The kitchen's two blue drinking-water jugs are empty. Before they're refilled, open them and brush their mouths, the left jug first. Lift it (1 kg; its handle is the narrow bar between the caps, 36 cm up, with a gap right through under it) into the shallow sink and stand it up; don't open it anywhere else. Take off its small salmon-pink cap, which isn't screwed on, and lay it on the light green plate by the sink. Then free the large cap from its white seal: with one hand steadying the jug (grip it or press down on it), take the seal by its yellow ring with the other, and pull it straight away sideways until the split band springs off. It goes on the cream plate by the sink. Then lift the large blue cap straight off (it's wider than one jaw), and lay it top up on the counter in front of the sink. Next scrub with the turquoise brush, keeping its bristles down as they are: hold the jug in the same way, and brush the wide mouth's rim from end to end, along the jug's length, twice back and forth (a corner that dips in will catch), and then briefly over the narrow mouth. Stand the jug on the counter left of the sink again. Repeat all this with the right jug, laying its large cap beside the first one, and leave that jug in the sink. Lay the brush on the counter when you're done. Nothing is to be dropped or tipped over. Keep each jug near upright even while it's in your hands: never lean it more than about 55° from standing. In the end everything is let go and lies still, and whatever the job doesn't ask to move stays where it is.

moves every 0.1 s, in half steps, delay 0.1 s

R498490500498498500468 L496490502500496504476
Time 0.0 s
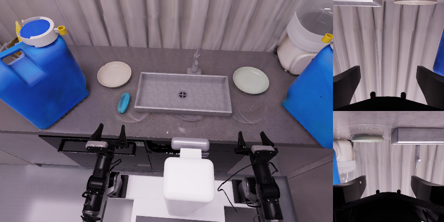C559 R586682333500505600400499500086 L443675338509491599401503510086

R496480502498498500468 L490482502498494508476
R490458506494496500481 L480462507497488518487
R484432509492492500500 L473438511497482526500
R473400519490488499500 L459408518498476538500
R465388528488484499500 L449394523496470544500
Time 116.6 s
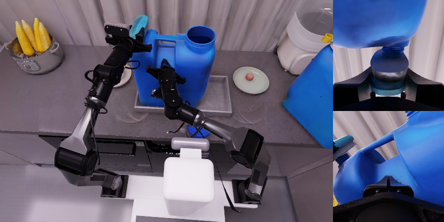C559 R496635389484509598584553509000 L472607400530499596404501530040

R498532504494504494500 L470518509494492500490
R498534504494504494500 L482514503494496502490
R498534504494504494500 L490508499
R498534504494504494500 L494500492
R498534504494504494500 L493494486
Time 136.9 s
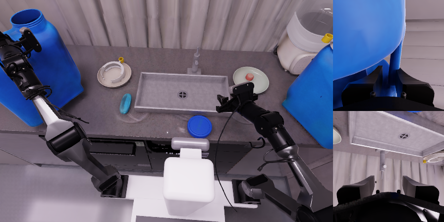C559 R556654362468548582407500464053 L353608389434516574490401512018

L512476505512504497490
L512476505512506499490
L512476505512506499490
L512480505510504500490
L508482504508504500490
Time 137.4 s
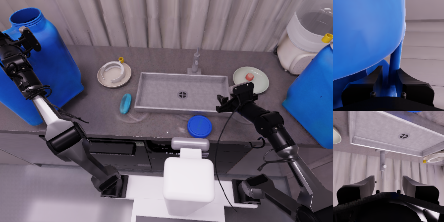C559 R556654362468548582407500464053 L353608389435515574489401510018

L506486502506502500490
L506490502
L502498502
hold
L500506502
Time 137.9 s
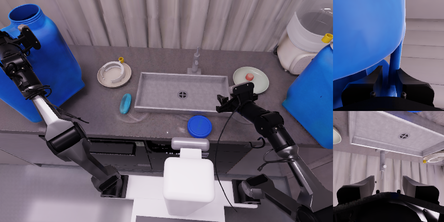C559 R556654362468548582407500464053 L354606390435513575489401508018

L500510502
L498522502
L498532502
L498542502
L498546500498500498490
R512494501502502496509 L500548498
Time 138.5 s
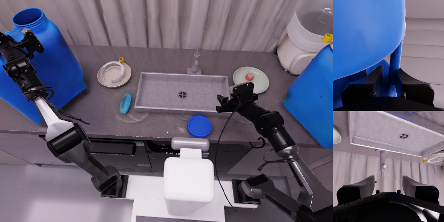C559 R556654362468548582407500464053 L353612391436513576488401508018

R522488505504504494509 L500548496
R545478510509508486505 L500544494
R565468515513512477500 L500540494
R593454517518516467500 L500532494
R615444520520520459500 L500526494500498500490
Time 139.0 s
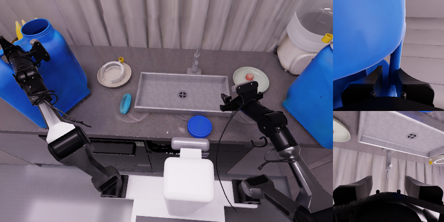C559 R563652363475547585405507468061 L354621391436514576488401509018

R639436515521524447500 L498524494
R653432510519528439500 L496526496
R662430502515532433500 L496528498496500494490
R666430496511532431500 L496528498496500494490
R666432488504534430500 L494528498496498494490
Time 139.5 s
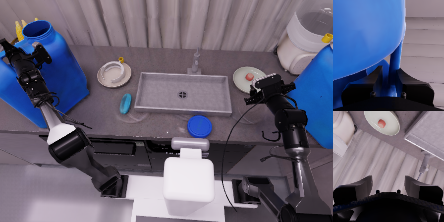C559 R595640366511538592413548490061 L354622390436512576491401508018

R665434484499534430500 L492526498496498494490
R665438478491536430500 L492526498496498492490
R667438474487536431500 L494528498496498494490
R664438466481536431500 L492526498496498494540
R664436460479534431500 L492526498496498494540
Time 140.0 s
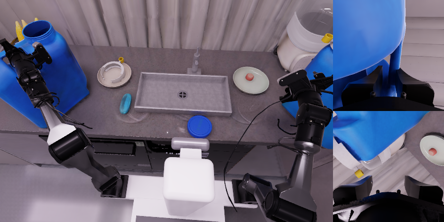C559 R625630362544531584440580502061 L355622390436511576491401507021

R650440456475532435500 L492528500494498492536
R638444453475530441500 L492544502489498489516
R614452458478526451500 L490556506485498487500
R596456461478522457500 L490556506483498489500
R571464470484516467500 L498554500483498489500
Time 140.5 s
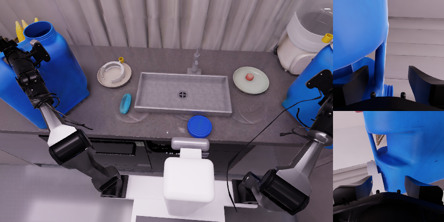C559 R654623353569524568473596494061 L355618389436506576493400502061

R551468475489510475500 L504548492486500491500
R529472485495506482500 L521538477490500493500
R516474491499504488500 L534528464492500494500
R506476496504502494500 L549520447492500494500
R504476496504502494500 L561516437492500496500
